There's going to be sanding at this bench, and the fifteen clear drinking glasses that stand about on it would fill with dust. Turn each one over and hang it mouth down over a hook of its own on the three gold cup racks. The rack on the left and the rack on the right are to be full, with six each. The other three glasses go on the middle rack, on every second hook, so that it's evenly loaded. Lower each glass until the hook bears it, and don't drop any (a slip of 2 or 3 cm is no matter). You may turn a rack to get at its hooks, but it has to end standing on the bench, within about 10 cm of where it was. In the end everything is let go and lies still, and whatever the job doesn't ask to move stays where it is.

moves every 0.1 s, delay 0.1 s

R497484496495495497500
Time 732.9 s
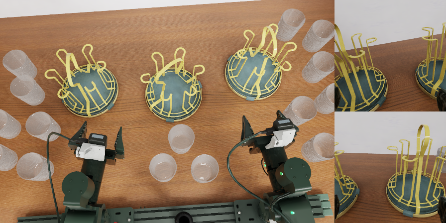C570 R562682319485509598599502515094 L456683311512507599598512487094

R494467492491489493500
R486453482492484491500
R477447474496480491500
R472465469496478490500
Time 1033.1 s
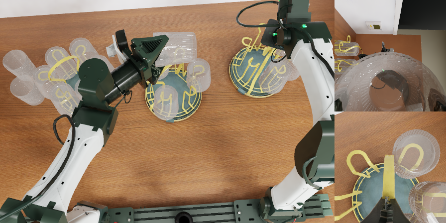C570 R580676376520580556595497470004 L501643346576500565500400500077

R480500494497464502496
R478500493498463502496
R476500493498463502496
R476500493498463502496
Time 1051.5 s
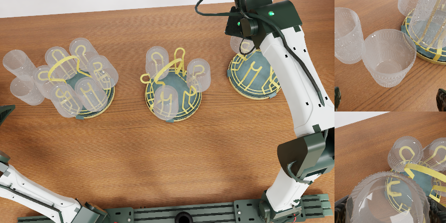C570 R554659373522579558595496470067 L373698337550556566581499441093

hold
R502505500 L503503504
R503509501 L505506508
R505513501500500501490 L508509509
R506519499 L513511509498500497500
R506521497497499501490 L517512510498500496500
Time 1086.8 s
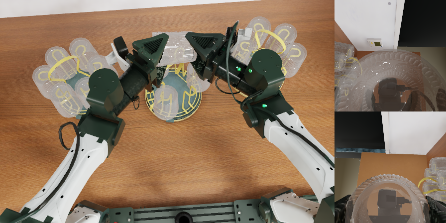C570 R511641348419500559501600502067 L501643346563500578500400500093

R513502498 L489499495
R526502497 L477498490501500500500
R537504496500498492490 L471497481503501507500
R545504494503497485490 L472504475503502515500
R543501495508495480490 L477501472507503521500
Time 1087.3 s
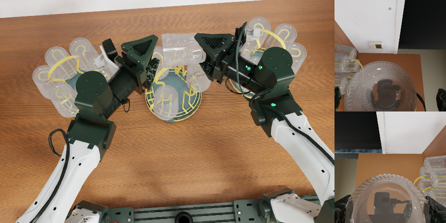C570 R518645348419507558506600496067 L493642343561503579503400501093

R536487494515492478490 L482501472509505524500
R530476493520490477490 L486501475510505526500
R528475494522489477490 L487495478511505526500
R528478496522489476490 L488489479513505526500
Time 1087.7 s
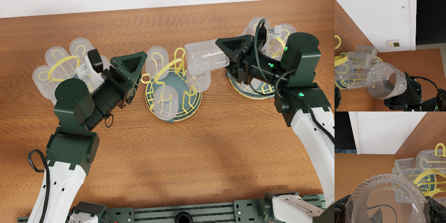C570 R533649348421528555531595495067 L485644333560518578528404501093

R528483499521489476490 L487488480514505526500
R527489503519490475490 L488490481514505526500
R527493504518490475490 L488492482513505526500
R528494505517491475490 L488493483512504526500
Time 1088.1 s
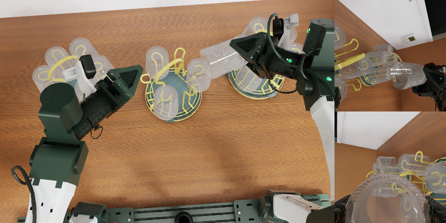C570 R541648347425540552550586506067 L481643326558527577548413494093

R529495507517492474490 L486493484512503526500
R530496507516492474490 L485493486512502526500
R531498507515493474490 L483495487512502527500
R532499507514493474490 L483497487512501527500
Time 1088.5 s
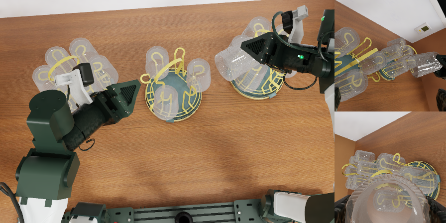C570 R550649348432553551569570518067 L478642319554535577567427486093

R533500507513493474490 L482498487511501527500
R534502507512493474490 L482500486510501527500
R534503506511494474490 L482502487510501527500
R535504505509494475490 L481506488509501528500
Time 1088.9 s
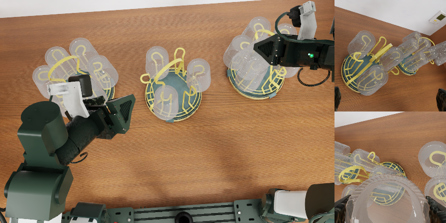C570 R561651350446565554584545530067 L472642312545543579584450479093

R536504505509495475490 L481509488508501528500
R539505506508495475490 L482512488508501527500
R537506505507495477490 L484513489507500525500
R530505503505496482490 L487516492504500520500
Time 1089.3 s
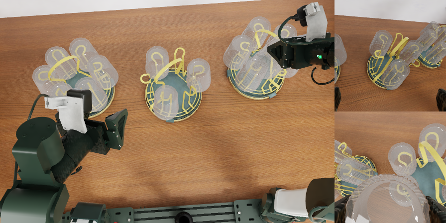C570 R570653352459571557590523536067 L467643307535545582593472476093

R524506502504497486490 L491523497501500517500
R519506502503498490490 L493525501499500514500
R517508502502498493490 L496525501499500512500
R515510500501499495490 L496521501499500510500
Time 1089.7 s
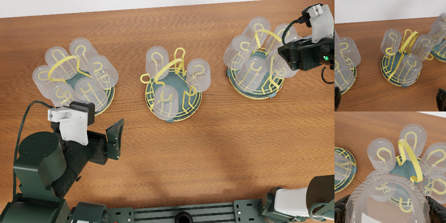C570 R577654353468574559591507540067 L465646304529546584596487474093

R513512499500499496490 L497519502499500508500
R511514498498499497490 L497517503499500507500
R510514497498500498490 L498516502500500507500
R510514498498500498490 L499515502500500507500
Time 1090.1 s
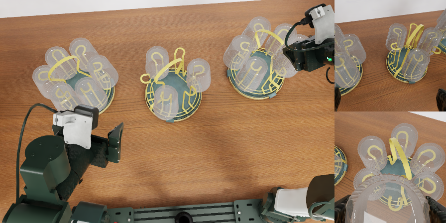C570 R580656354472574561591501541067 L464649303526547584596494474093

R509514498498500498490 L499514502500500506500
R507511497 L498513504499500505500
R505510497 L499511504498500503500
R503509497 L500510504498500502500
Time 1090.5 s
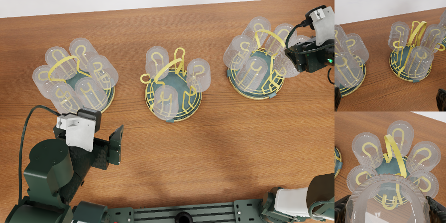C570 R582657354474575561591498542067 L464650303524547585596498474093

R503508497 L500510504
R503508497498501502490 L500510504
R503508497498501502490 L500508503
R501506498 L500505502
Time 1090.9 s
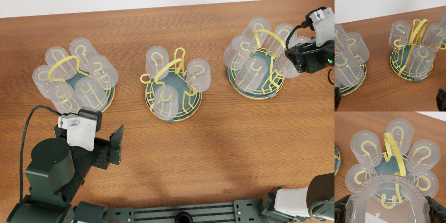C570 R583658353474575561591498541067 L463652303523548585597498474093

R500502499 L501503502
L501502502
hold
hold
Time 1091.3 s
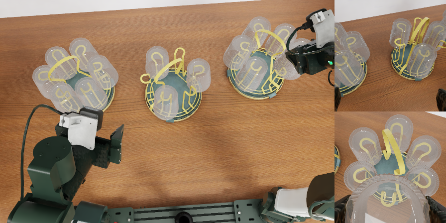C570 R583659353474576560591499541067 L463653304523549584597499474093

hold
hold
hold
hold
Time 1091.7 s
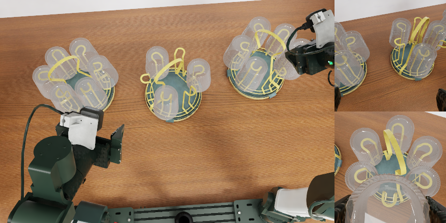C570 R583659353473575560591500541067 L464653304523549584597499474093

hold
R500505499
R499509499499500499490
R499512499
R499511500499500498490
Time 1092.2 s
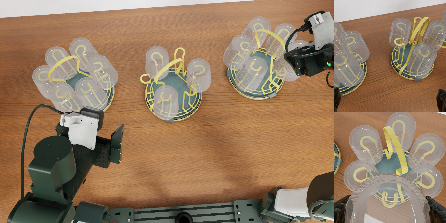C570 R583662353473576559591501541067 L464653304523549584597499474093

R499511500499500497490
R498511500499500497490
R499511500499501496490
R499511500499501496490
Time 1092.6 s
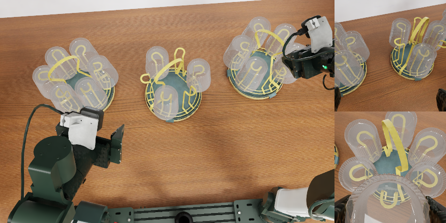C570 R584667353474577558591500541067 L464653304523549584597499474093

R497516500498500495490
R496520501498500494490
R497526501498500494490
R498529501497500494490
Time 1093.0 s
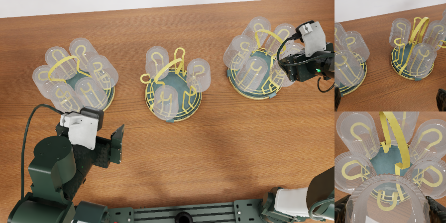C570 R583672354475578558591498541067 L464653304523549584597499474093

R499529500497501496490
R499526500497500497490
R499524500497500498490
R499516500497500498490
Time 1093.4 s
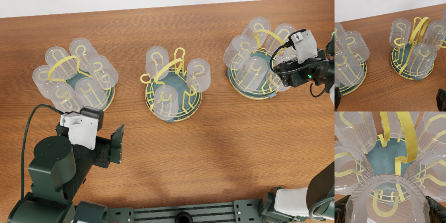C570 R583682354477579556591497541067 L464653304523549584597499474093

R499513500
R499512500
R499513499
R499513499
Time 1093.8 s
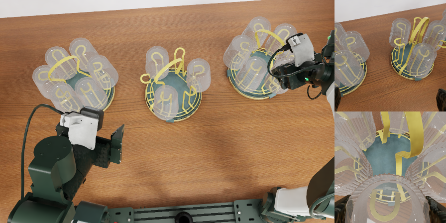C570 R583686354477580556591497541067 L464653304523549584597499474093

R499512499
R499512499
R499511499
R500508500
